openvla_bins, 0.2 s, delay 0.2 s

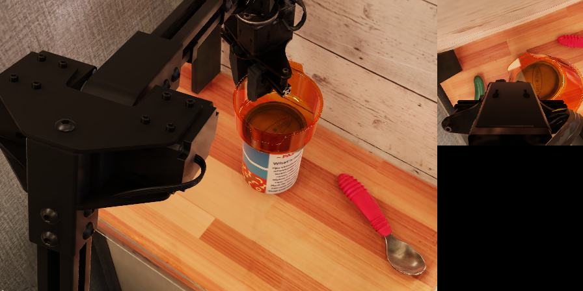R 34 -64 657, 2 58 81, 57 66 -49, 16. Camera 611, 0 -58 -82

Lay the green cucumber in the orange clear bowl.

128 123 122 129 130 128 177
